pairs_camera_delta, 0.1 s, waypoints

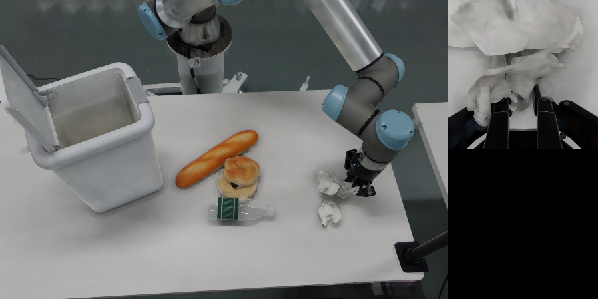R 356 97 1036, -1 48 88, -21 -86 47, 26. Camera 965, 1 -48 -88

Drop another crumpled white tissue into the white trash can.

position x=+1 y=-7 z=-14 rotation rx=-0.1 ry=+0.0 rz=-0.2 grip=-25
